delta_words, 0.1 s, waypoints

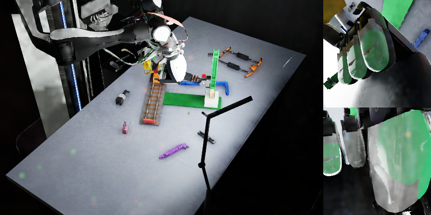R -18 858 1071, -36 57 74, -68 -70 21, 12, tips 34 90 70, 35 53 75, 22 75 8, 38 73 -4, 53 71 -16. L 4 849 1117, 13 -11 -99, 47 88 -4, 12, tips 28 -91 77, 26 -52 78, 19 -74 16, 36 -73 4, 52 -73 -7. Camera 1044, 0 70 71, 100 0 0

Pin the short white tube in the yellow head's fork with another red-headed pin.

R up 2 away 1 tipnear 1 cw 1 close 8t500501500i500499500 L right 1 down 1 tipnear 1 close 12t500500500
